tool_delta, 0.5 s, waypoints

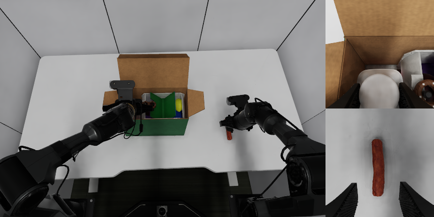R 280 801 301, -2 99 16, 100 0 8, 44. L -113 705 346, -2 81 58, 100 2 1, 39. Camera 880, 0 91 42, 100 0 0

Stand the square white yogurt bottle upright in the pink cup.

R499500502500500500502 L498499502500500500492
